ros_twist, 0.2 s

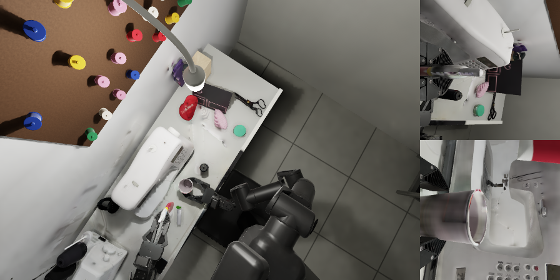R 356 -43 60, 97 21 -12, 21 -98 1, 64. L 348 54 332, 30 -82 -48, -94 -34 0, 14. Camera 316 -211 1154, 6 -9 -99, -82 -57 0

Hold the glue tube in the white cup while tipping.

right_twist: {linear: {x: -0.001, y: 0.000, z: 0.002}, angular: {x: 0.00, y: 0.00, z: 0.00}}
right_gripper: {position: 0.022}
left_twist: {linear: {x: 0.002, y: -0.044, z: -0.012}, angular: {x: -0.03, y: -0.02, z: 0.10}}
left_gripper: {position: 0.000}
